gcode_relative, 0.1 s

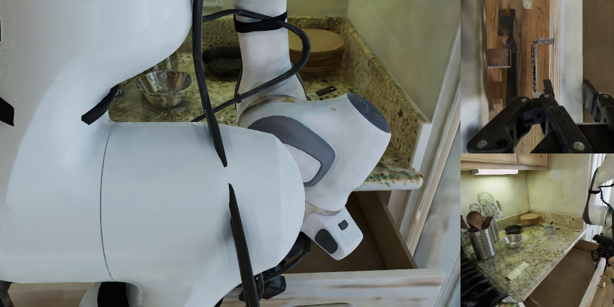R 216 -123 -55, 3 41 -91, 100 -4 2, 36. Camera -250 -54 522, 82 -8 -57, -9 -100 0

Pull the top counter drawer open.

G91 G1 X0.0 Y0.0 Z0.0 A0.0 B0.0 C0.0 S35.5
